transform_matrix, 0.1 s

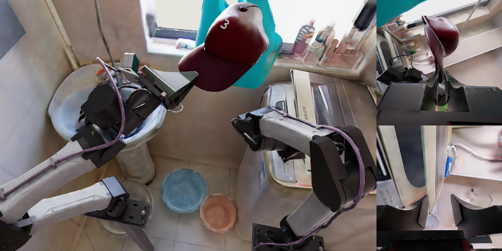R 240 -294 651, 41 -85 -34, 5 -35 94, 51. L 204 67 918, 76 -56 32, -36 5 93, 12. Camera -200 -7 1288, 58 12 -80, 19 -98 0
right matrix: 0.912 0.049 0.407 0.240 0.398 -0.347 -0.849 -0.294 0.100 0.936 -0.336 0.651; gripper: 0.051
left matrix: 0.542 -0.361 0.759 0.204 0.824 0.049 -0.565 0.067 0.167 0.931 0.324 0.918; gripper: 0.012

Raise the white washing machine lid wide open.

right matrix: 0.871 0.078 0.485 0.231 0.477 -0.372 -0.796 -0.306 0.119 0.925 -0.361 0.687; gripper: 0.045
left matrix: 0.543 -0.361 0.758 0.204 0.823 0.050 -0.566 0.067 0.167 0.931 0.324 0.918; gripper: 0.000
